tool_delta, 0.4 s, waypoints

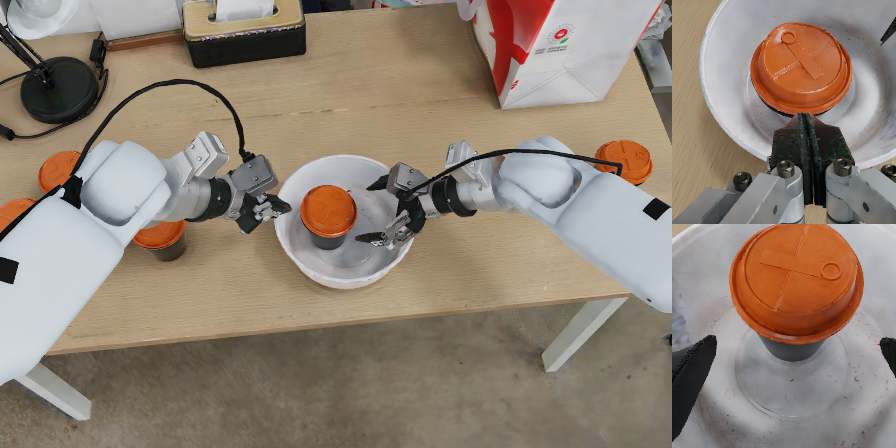R 42 901 470, -75 64 16, 21 0 98, 87. L -74 848 452, 56 77 31, 47 1 -88, 0. Camera 1004, 0 89 45, 100 0 0

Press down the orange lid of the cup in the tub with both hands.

R522498484501500500429 L503500506500500500500
